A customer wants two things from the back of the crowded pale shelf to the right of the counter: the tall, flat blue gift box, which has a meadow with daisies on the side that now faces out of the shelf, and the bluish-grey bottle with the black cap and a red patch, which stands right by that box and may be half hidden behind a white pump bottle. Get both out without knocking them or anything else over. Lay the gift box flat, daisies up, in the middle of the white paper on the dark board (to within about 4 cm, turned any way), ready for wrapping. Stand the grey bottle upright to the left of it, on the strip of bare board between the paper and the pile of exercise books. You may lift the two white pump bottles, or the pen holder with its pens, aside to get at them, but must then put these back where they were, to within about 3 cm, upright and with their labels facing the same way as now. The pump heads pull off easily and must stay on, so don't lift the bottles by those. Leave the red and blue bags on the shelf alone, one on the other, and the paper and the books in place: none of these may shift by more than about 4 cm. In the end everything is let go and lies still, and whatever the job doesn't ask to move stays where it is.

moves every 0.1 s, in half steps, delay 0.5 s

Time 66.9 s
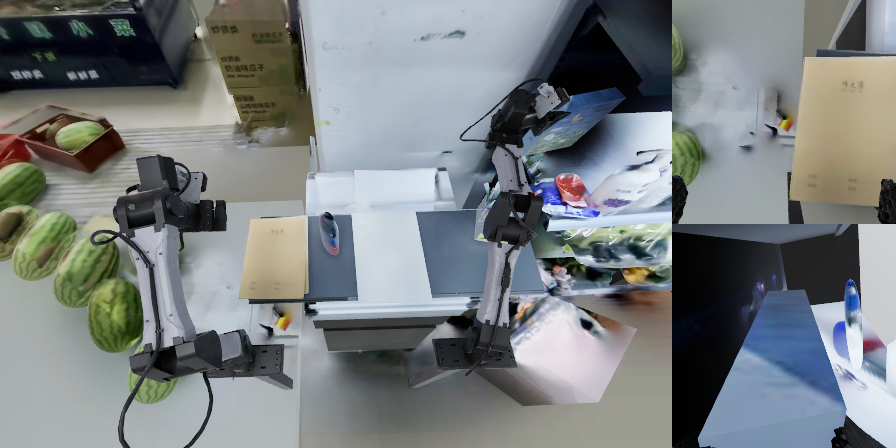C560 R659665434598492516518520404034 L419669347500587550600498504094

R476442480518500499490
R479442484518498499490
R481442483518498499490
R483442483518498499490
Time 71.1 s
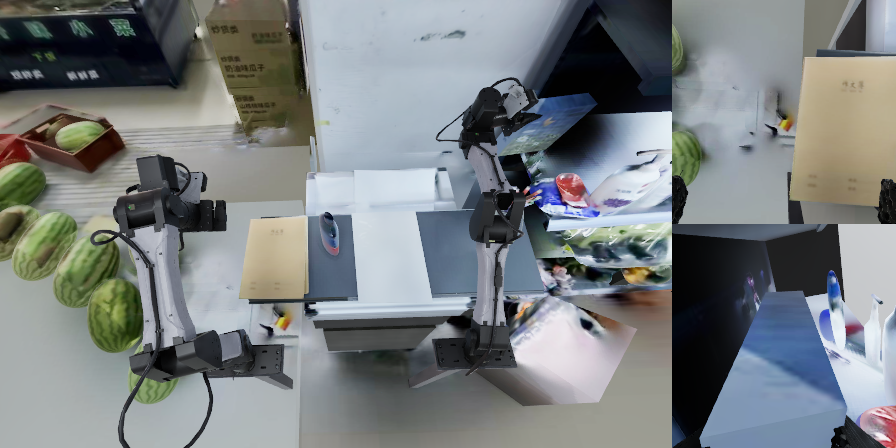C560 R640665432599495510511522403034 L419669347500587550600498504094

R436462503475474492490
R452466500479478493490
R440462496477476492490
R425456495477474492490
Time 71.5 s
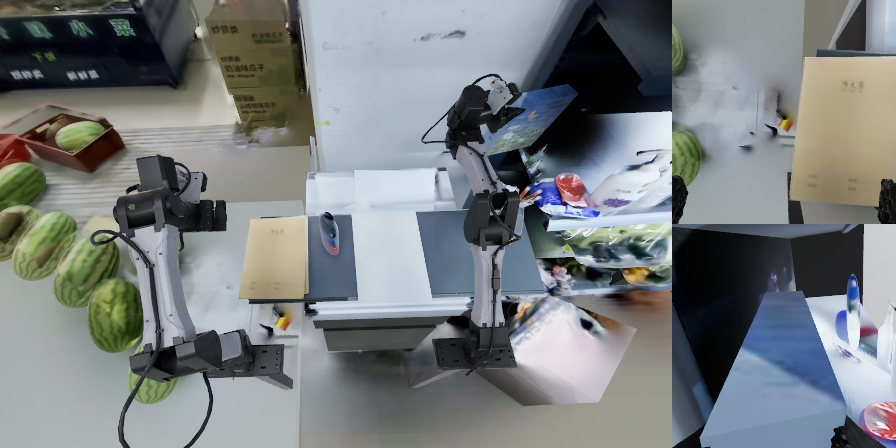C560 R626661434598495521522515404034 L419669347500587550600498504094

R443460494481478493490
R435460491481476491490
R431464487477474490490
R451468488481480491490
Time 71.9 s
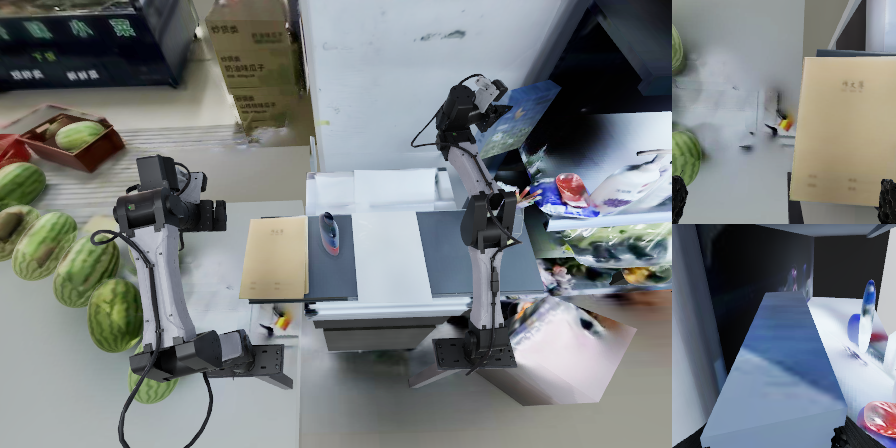C560 R618660435595495530531504405034 L419669347500587550600498504094

R441466484479478492490
R431466483477476490490
R449470482481482491490
R438470477479478490490
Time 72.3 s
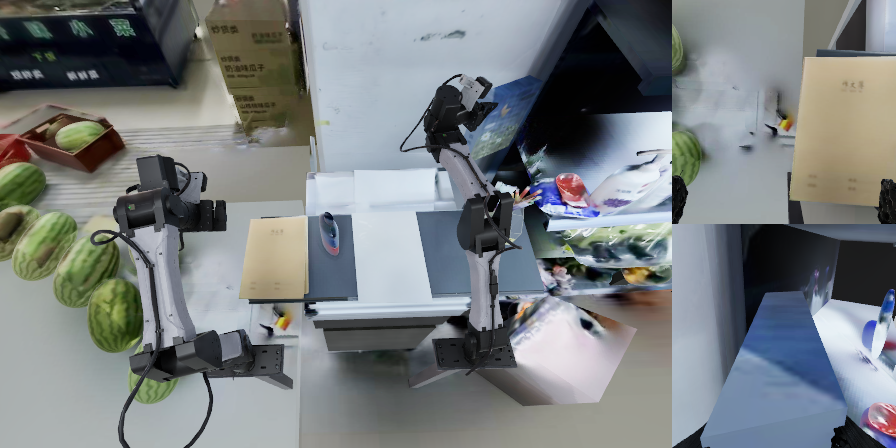C560 R607659436591496541540494409034 L419669347500587550600498504094

R434472473477476488490
R454474475481482489490
R444472472481480487490
R438474469479478488490
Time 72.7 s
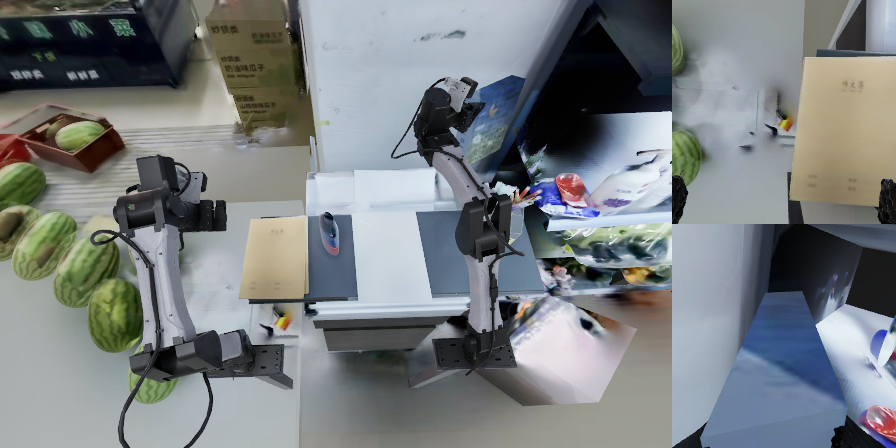C560 R597658435587498550549483414034 L419669347500587550600498504094

R456476471481482489490
R445476466479480488490
R441478460477476486490
R459480463481484487490
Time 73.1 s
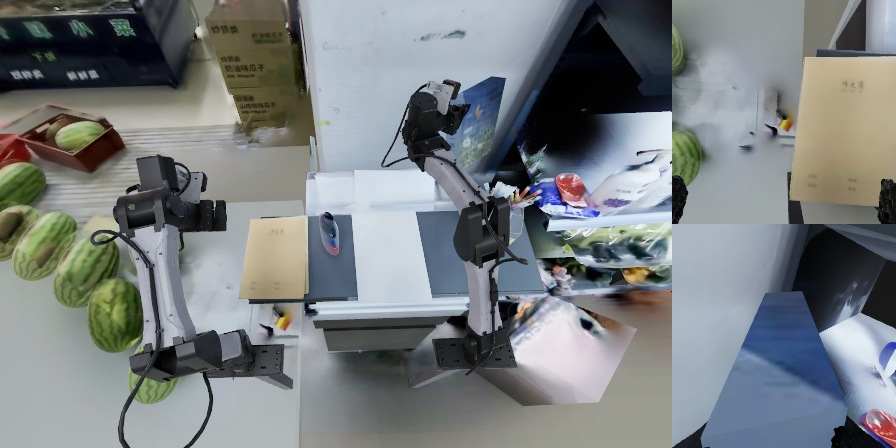C560 R587657433581500558556473422034 L419669347500587550600498504094

R451482460479480486490
R445482456479478484490
R463486461481484485490
R455484455481482483490
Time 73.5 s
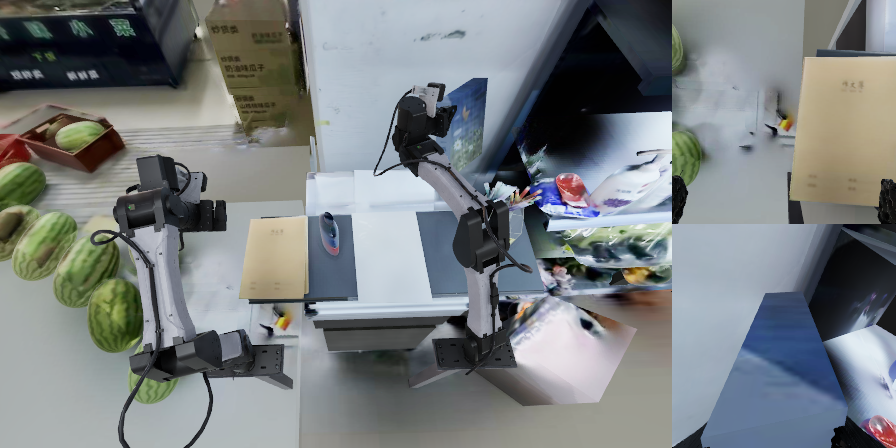C560 R577657431575502567563463431034 L419669347500587550600498504094

R450486450479478482490
R445492438474474478490
R437492432474472476490
R460488449481480481490
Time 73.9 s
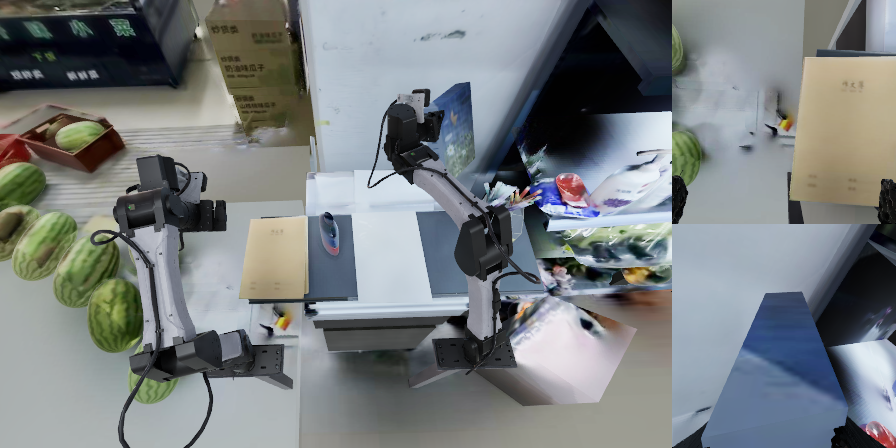C560 R567658426567505574567453442034 L419669347500587550600498504094

R466492448480482479490
R466498442478480478490
R461506429474476472490
R452506421474474472490
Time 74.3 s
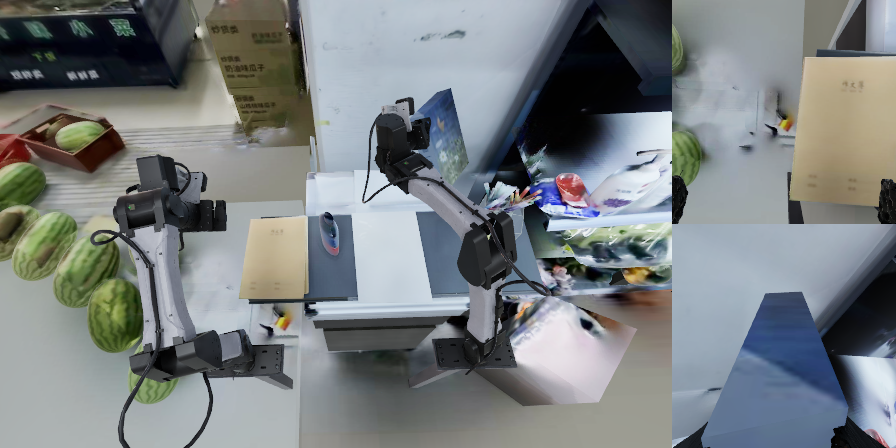C560 R557659420558509581570443457034 L419669347500587550600498504094

R470496442482480477490
R478500441482482477490
R481508437482480473490
R492506448484486475490
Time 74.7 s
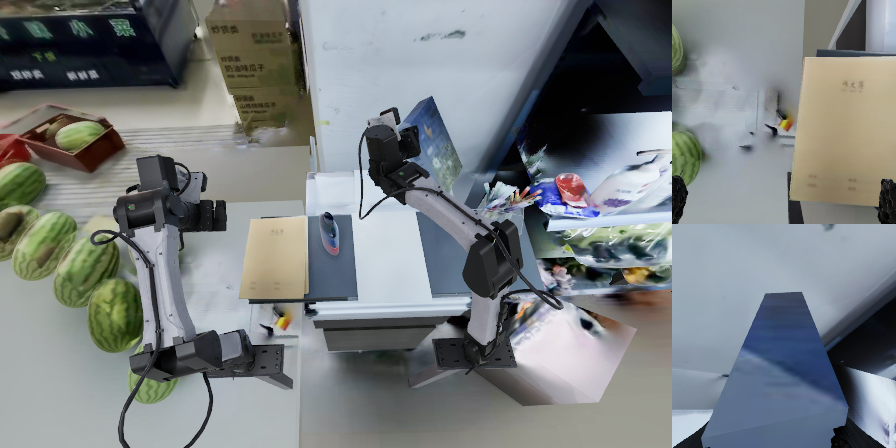C560 R548660413548513587570434471034 L419669347500587550600498504094

R483506439484482473490
R479506433484480473490
R492504444486484475490
R491508436486482473490
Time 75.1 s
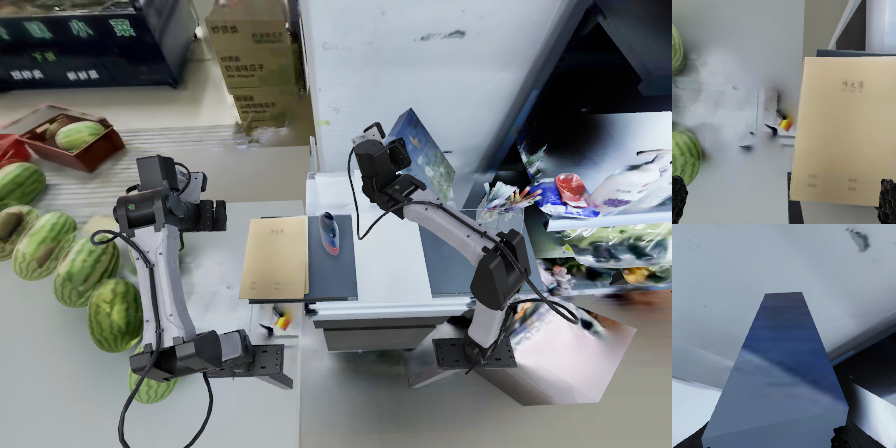C560 R539662405537518591567427488034 L419669347500587550600498504094

R493510432486480469490
R494520418481476463490
R487522411481472461490
R499514438488480469490
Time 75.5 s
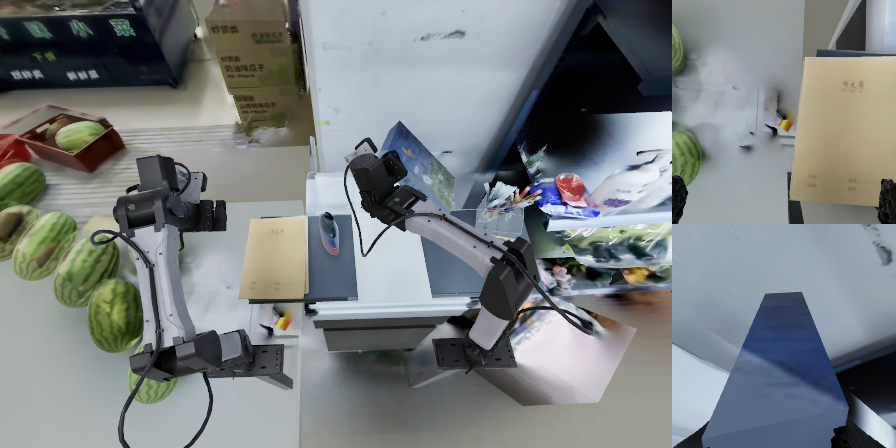C560 R534665396528523593561420501034 L419669347500587550600498504094

R508518439488482469490
R509524435487480465490
R514518449490486469490
R511520437490480467490
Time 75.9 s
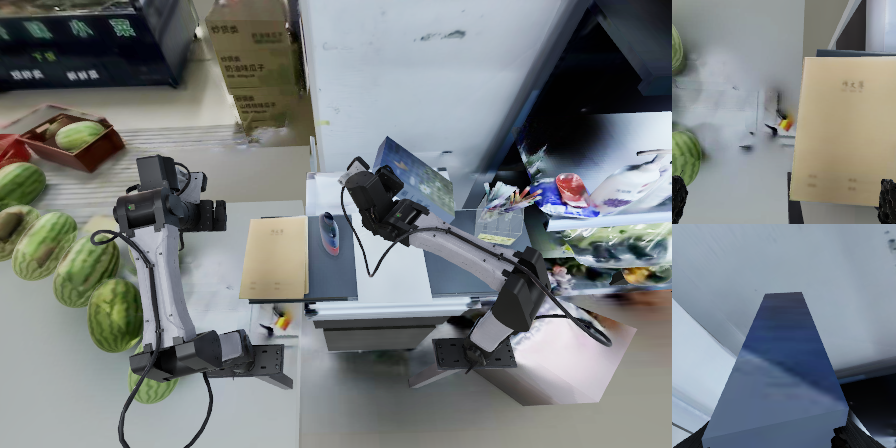C560 R529668386518528594551416516034 L419669347500587550600498504094

R513522433489478465490
R518520447492484467490
R518524443491482465490
R520530442493480462490
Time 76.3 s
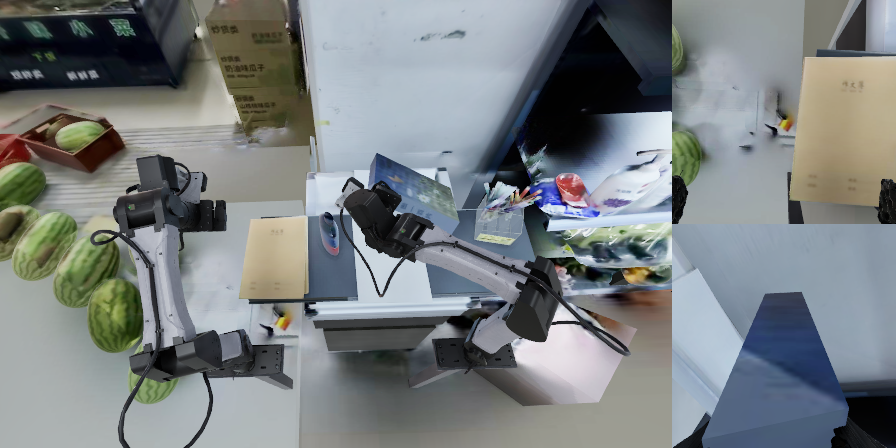C560 R525672377508534594540413528034 L419669347500587550600498504094

R521546436491478461490
R516550439493476462490
R509554457495482466490
R506560469498488470490
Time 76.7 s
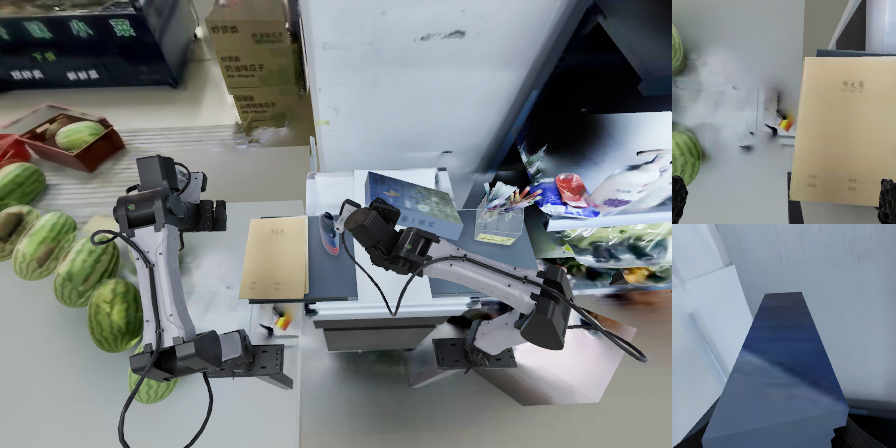C560 R523675367500539592528412538034 L419669347500587550600498504094

R497564486502494476490
R488568499505498482490
R480570507507500485490
R479568512507502487490
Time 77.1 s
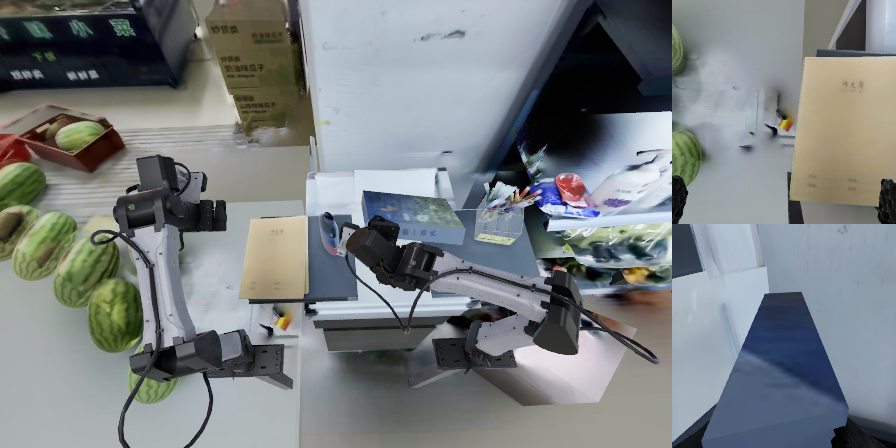C560 R522682358493545589512412545034 L419669347500587550600498504094

R483556511509502489490
R489542513509504491490
R493536511509504491490
R497532510509504489490
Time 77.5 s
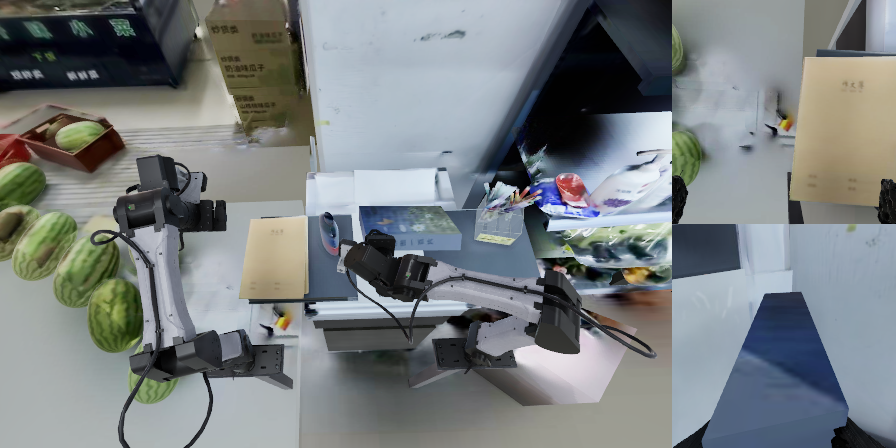C560 R520692354491548587504413549034 L419669347500587550600498504094

R501532508509506489490
R505526508507506487490
R507524508507506487490
R509526509509506487490
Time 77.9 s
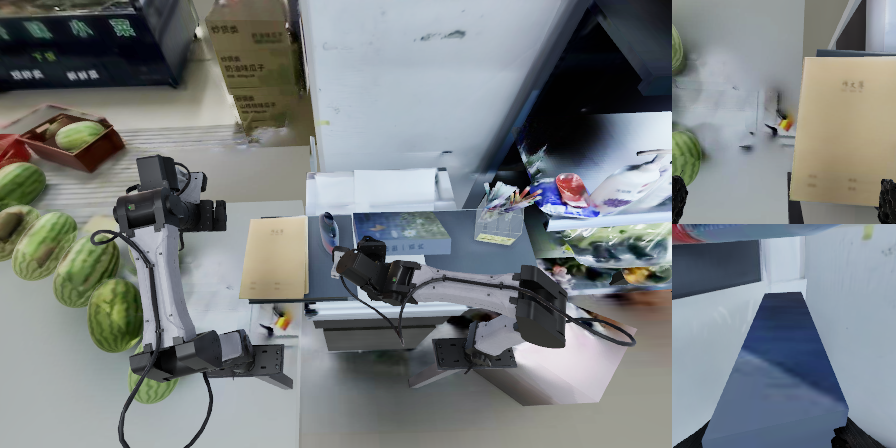C560 R516700354490549587503413549034 L419669347500587550600498504094

R509528507509506487490
R509530507509506487490
R513524507509506487490
R515516507509506487490
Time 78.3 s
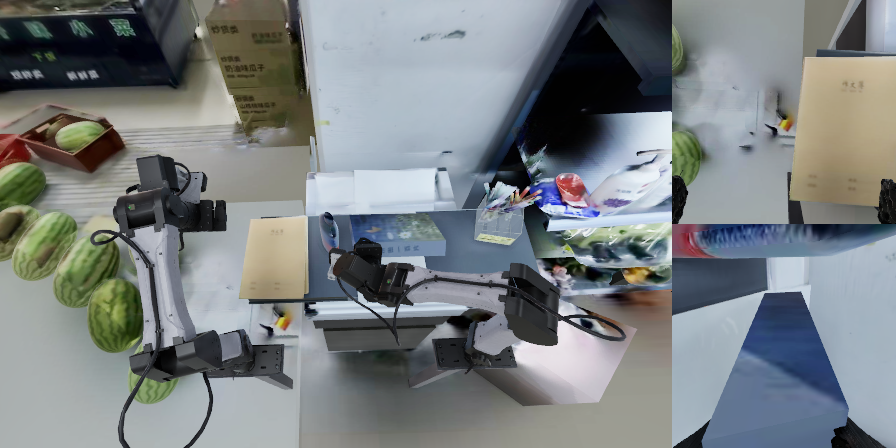C560 R514703354489549587503413549034 L419669347500587550600498504094

R517512507509506487490
R517512507509506487490
R517512507509506485490
R517512507507506485490
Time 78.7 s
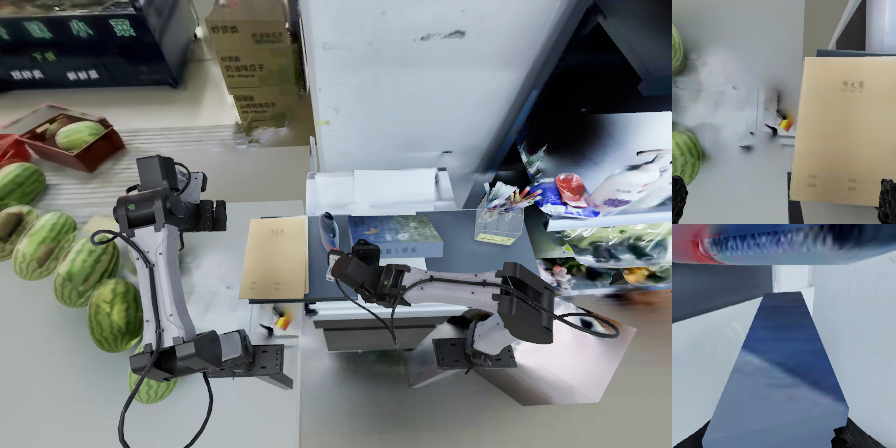C560 R513706355489549587503413549034 L419669347500587550600498504094

R517512507507506485490
R517512507507506485490
R517512507507506485490
R519512507507506485490
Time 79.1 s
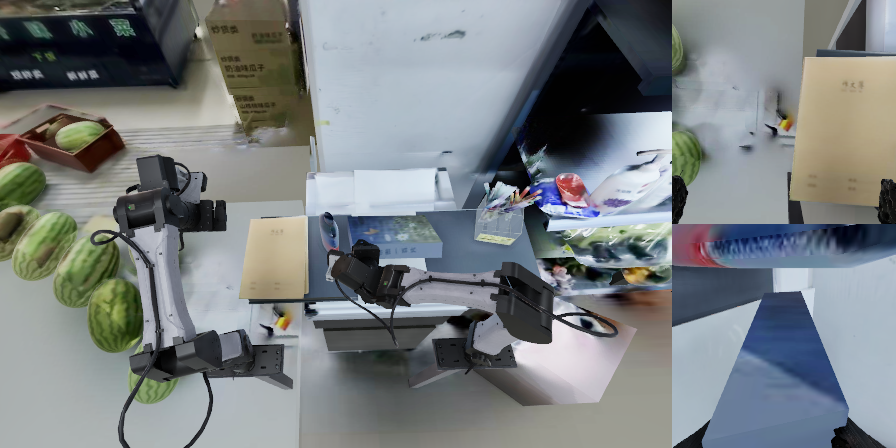C560 R513706355489548587504413549034 L419669347500587550600498504094

R517512507507506485490
R517510507507506485490
R519508507509506487490
R519506507509506487490
R519506507509506487490
R517504507509506487490
R517504507509506487490
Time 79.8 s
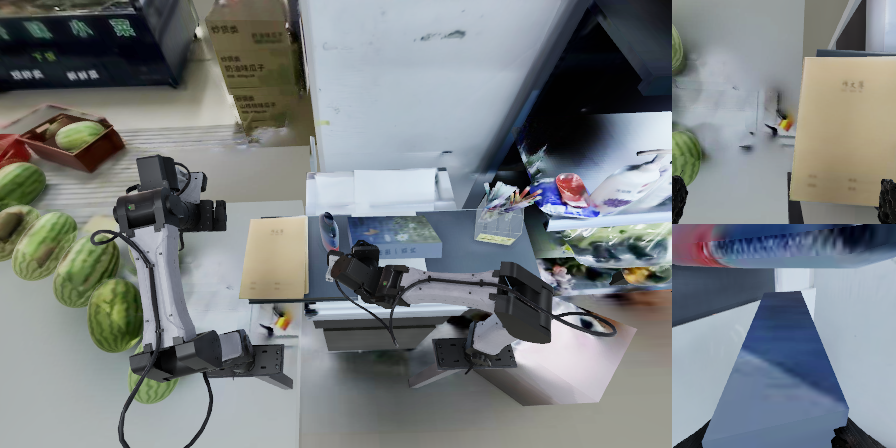C560 R512707355489549587503413549034 L419669347500587550600498504094

R517504507509506487490
R517504507509506487490
R517504507509506487490
R517502507509506489490
R515500507507504491490
R510496505506504494490
R506496504504502496490
R506496504
